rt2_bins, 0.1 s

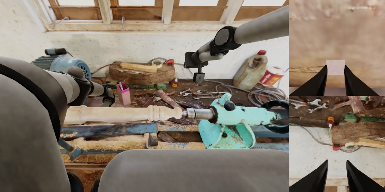R 592 -180 329, 65 5 -76, -8 100 0, 34. L 448 279 13, -12 1 -99, -3 -100 0, 31. Base. Camera 64 59 637, 70 0 -72, 0 -100 0

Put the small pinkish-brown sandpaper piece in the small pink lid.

0 128 128 128 128 128 128 154 127 126 128 127 128 127 187 128 128 128
